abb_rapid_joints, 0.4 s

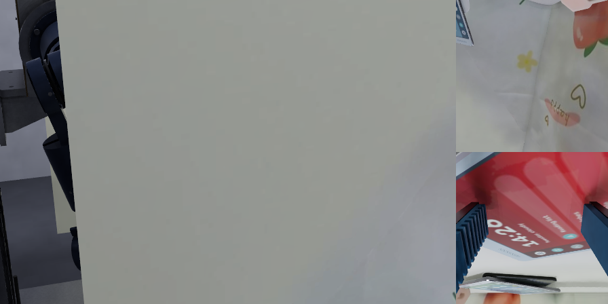R joints 107 -89 26 105 20 -71 -6, 269 -18 26, 19 62 -76, -96 27 -2, 49. L joints -149 -120 41 -36 -20 74 -97, 581 -10 169, 21 -94 -27, 94 27 -20, 92. Camera -90 -1455 742, 28 88 -37, 95 -30 0
T_ROB_R: MoveAbsJ [107.0,-89.3,26.5,105.0,19.5,-70.8,-6.1], vmax, fine, tool0;
T_ROB_R: g_MoveTo 49.3;
T_ROB_L: MoveAbsJ [-149.2,-120.4,40.5,-36.0,-20.2,74.3,-97.1], vmax, fine, tool0;
T_ROB_L: g_MoveTo 92.0;

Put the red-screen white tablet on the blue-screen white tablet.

T_ROB_R: MoveAbsJ [105.5,-88.0,26.2,107.1,18.5,-71.4,-5.9], vmax, fine, tool0;
T_ROB_R: g_MoveTo 49.6;
